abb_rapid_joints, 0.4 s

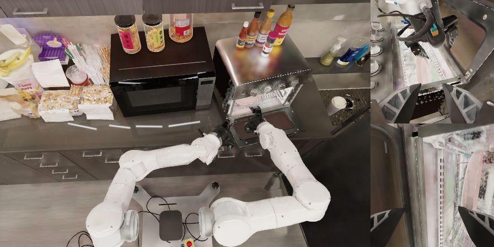R joints -133 9 109 -93 4 -1 7, 549 -437 90, 84 12 -53, 53 9 85, 75. L joints 30 -96 -17 -93 50 44 -50, 445 -302 185, 68 -62 -39, -29 26 -92, 32. Camera -48 -46 1143, 46 -3 -89, -4 -100 1
T_ROB_R: MoveAbsJ [-132.9,9.4,109.2,-92.8,3.6,-1.5,7.4], vmax, fine, tool0;
T_ROB_R: g_MoveTo 75.4;
T_ROB_L: MoveAbsJ [30.3,-95.6,-17.1,-93.5,50.0,43.8,-50.1], vmax, fine, tool0;
T_ROB_L: g_MoveTo 31.8;

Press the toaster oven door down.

T_ROB_R: MoveAbsJ [-131.4,7.7,108.7,-93.6,3.0,-1.7,9.6], vmax, fine, tool0;
T_ROB_R: g_MoveTo 77.5;
T_ROB_L: MoveAbsJ [32.3,-96.3,-18.7,-93.4,53.2,42.3,-51.9], vmax, fine, tool0;
T_ROB_L: g_MoveTo 32.8;
